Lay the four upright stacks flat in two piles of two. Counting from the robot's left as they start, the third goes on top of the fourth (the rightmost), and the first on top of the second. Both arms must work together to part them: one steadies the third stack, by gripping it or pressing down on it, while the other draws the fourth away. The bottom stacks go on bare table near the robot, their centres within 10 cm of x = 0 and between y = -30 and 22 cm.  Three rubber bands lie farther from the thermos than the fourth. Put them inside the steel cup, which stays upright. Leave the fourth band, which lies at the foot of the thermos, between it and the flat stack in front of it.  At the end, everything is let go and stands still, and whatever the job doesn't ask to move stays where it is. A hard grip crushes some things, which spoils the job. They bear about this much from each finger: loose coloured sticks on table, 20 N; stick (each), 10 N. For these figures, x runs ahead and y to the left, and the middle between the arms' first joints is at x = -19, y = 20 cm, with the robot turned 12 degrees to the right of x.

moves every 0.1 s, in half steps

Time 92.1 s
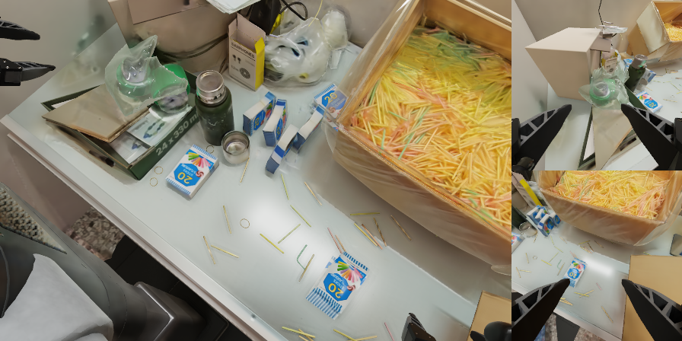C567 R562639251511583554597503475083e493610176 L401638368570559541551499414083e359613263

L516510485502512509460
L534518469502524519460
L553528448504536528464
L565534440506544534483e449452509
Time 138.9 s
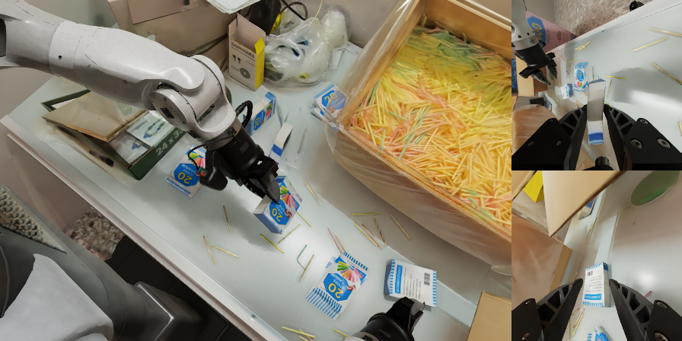C567 R572679259573555541483572433043e465617189 L508670304553573457437568538023e399600346

L484532385488504481490
L483530387489504483490
L482534389489504486490
L485536395490504487490
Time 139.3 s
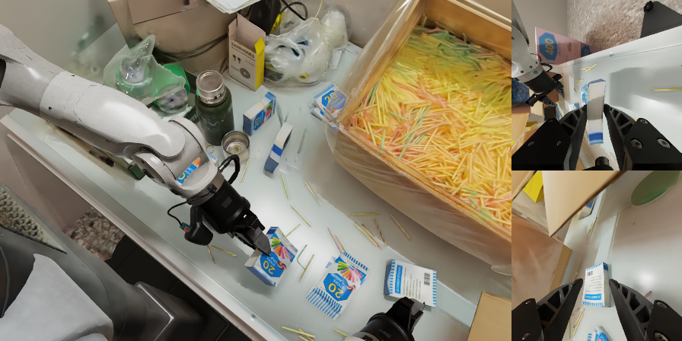C567 R572679259573555541483572433043e465617189 L505677281560563450447578535023e396610339

L490544435494502492490e495540461
L495550471e499532466
L502540496
L503524500
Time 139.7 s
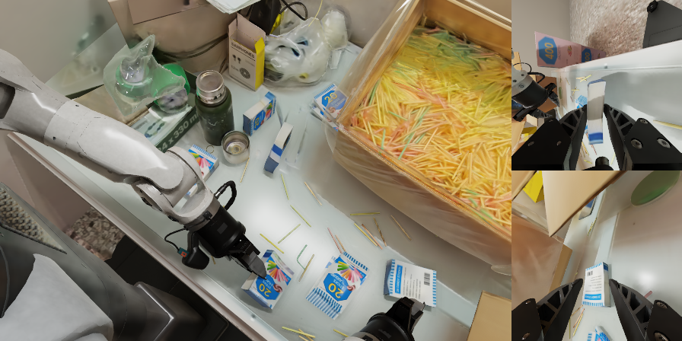C567 R572679259573555541483572433043e465617189 L504686275561561449449579533023e396615333

L501510502
hold
L504498499
L504498499
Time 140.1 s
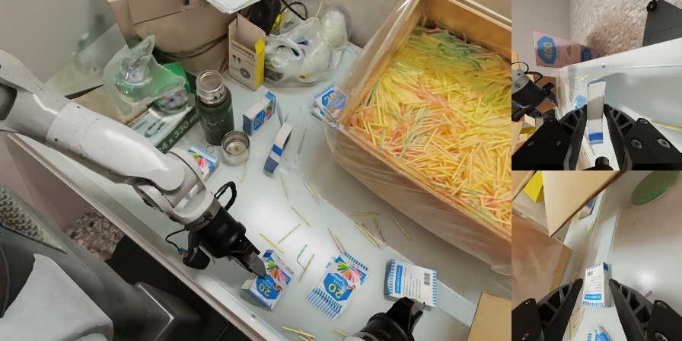C567 R572679259573555541483572433043e465617189 L504687275561561449449579533023e396616333

L502496499
hold
hold
hold
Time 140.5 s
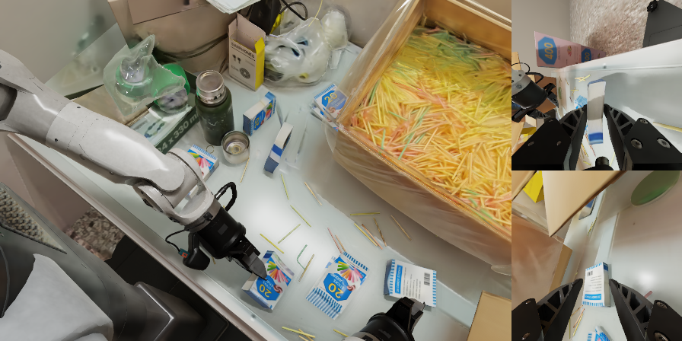C567 R572679259573555541483572433043e466617188 L504687274561560448449579533023e396616333

hold
R486498528492486499500 L496504505500500497522
R472496555483472501500 L492508509500500497522
R454490587476456501500 L483516511500500500518
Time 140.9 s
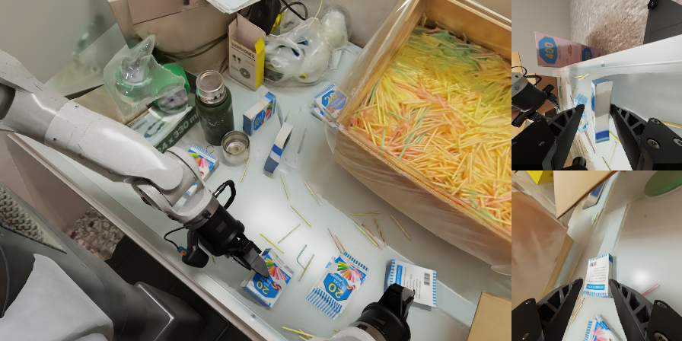C567 R567680266566560545493565425043e469618187 L503687276562560449450580533042e395615333

R443486605470448501500 L480518510
R432480608470446501500 L474512512
R427474605470444501500 L469506516
R422470599469444499500 L469490516
